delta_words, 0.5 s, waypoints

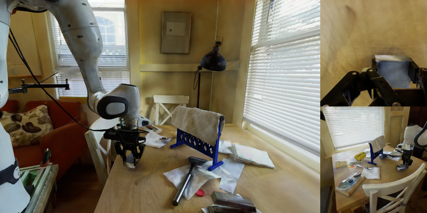R -132 392 627, -2 100 1, -97 -2 25, 49. Camera 430, 0 21 98, 100 -1 0

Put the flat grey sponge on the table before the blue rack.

R right 4 down 16 away 10 tipright 1 close 40
